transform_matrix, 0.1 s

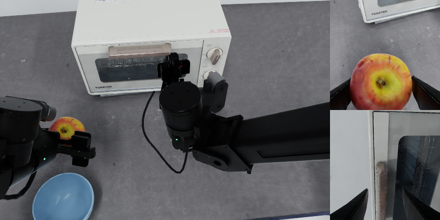R 364 -10 184, 99 7 -14, -14 -1 -99, 42. L 246 201 142, 67 -20 -72, -29 -96 -1, 68. Camera -38 38 605, 57 -6 -82, -11 -99 0
right matrix: 0.069 -0.143 0.987 0.364 -0.998 -0.013 0.068 -0.010 0.004 -0.990 -0.144 0.184; gripper: 0.042
left matrix: 0.682 -0.293 0.670 0.246 -0.216 -0.956 -0.198 0.201 0.698 -0.009 -0.716 0.142; gripper: 0.068

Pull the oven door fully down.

right matrix: 0.066 -0.145 0.987 0.365 -0.998 -0.017 0.064 -0.008 0.008 -0.989 -0.146 0.184
left matrix: 0.666 -0.284 0.690 0.249 -0.204 -0.959 -0.198 0.201 0.718 -0.009 -0.696 0.149; gripper: 0.028
